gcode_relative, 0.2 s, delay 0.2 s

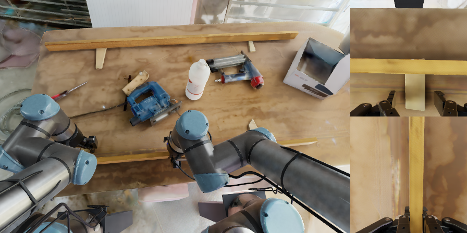R 242 -34 38, 0 15 -99, -100 0 0, 18. L 290 303 17, -12 0 -99, -2 100 0, 63. Camera 78 1 768, 40 -8 -91, -10 -99 5

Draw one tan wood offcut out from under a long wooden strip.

T1 G91 G1 X0.1 Y0.1 Z0.3 A0.0 B0.0 C0.0 S0.1
T2 G91 G1 X0.0 Y0.0 Z1.1 A0.0 B0.0 C0.5 S22.3
